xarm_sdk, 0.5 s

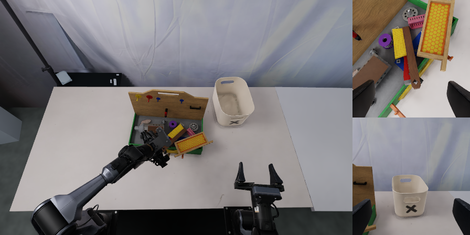R 166 -309 288, 100 -9 0, -9 -100 3, 100. L 288 41 196, 47 -36 -81, -81 -54 -23, 89. Camera -7 -1 988, 48 -3 -88, -2 -100 2
right.set_servo_cartesian([166.4, -309.0, 288.0, 97.1, -88.0, 78.0])
right.set_gripper_position(850)
left.set_servo_cartesian([288.1, 40.9, 195.9, -164.1, -33.1, -65.5])
left.set_gripper_position(763)

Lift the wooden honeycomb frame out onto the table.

right.set_servo_cartesian([166.4, -309.0, 287.9, 97.2, -88.0, 77.9])
left.set_servo_cartesian([307.5, -42.7, 170.4, -167.9, -28.7, -70.6])
left.set_gripper_position(755)
